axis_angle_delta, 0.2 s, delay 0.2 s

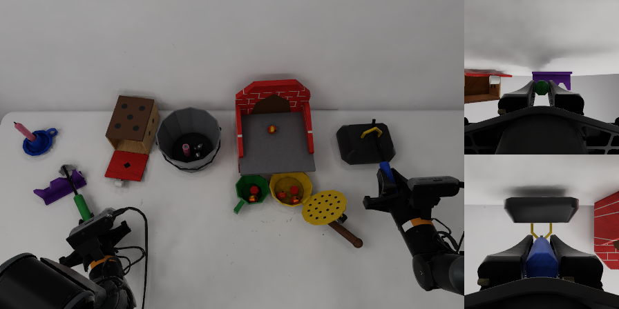R 425 -334 92, 93 5 -37, -6 100 1, 19. L 340 312 38, 77 49 -42, -54 84 0, 19. Camera 143 -3 776, 44 0 -90, 0 -100 0

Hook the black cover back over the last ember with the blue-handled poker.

right position: 0.0 0.0 0.0; rotation: -0.17 -0.65 0.74 0.1; gripper: 0.0
left position: -0.6 -0.2 -1.7; rotation: -0.42 0.90 -0.07 3.5; gripper: 0.0
